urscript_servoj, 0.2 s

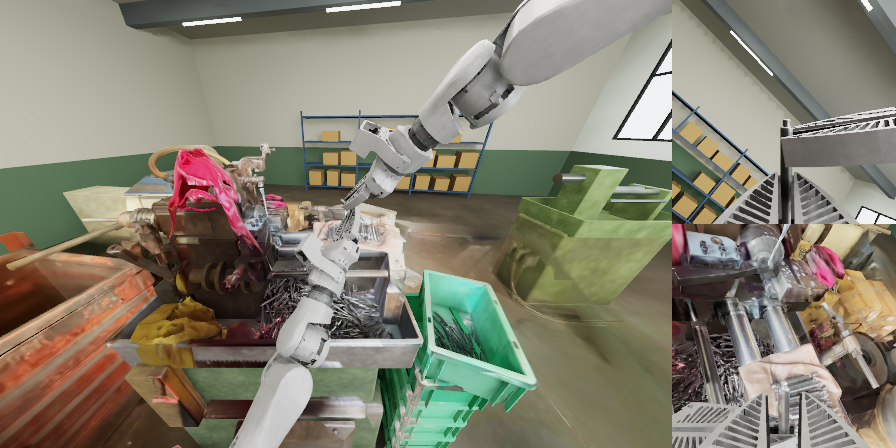R joints 120 -33 -150 -123 107 -20 13, 553 -7 180, 54 48 -69, 84 -34 42, 24. L joints 66 6 27 -128 -36 -6 1, 559 -24 146, 84 -34 42, -54 -60 59, 8. Base. Camera 57 24 359, 89 1 -45, 1 -100 0
servoj([2.0999, -0.5842, -2.6253, -2.1486, 1.8616, -0.3533, 0.2205]) # right
rq_move(203) # right
servoj([1.1492, 0.1053, 0.4695, -2.2299, -0.6360, -0.1058, 0.0113]) # left
rq_move(237) # left
set_base([0.000, 0.000, 0.0000])

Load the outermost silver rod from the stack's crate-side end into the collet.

servoj([2.1508, -0.6095, -2.6362, -2.1622, 1.8616, -0.3762, 0.2561]) # right
rq_move(201) # right
rq_move(255) # left
set_base([0.000, 0.000, -0.0003])
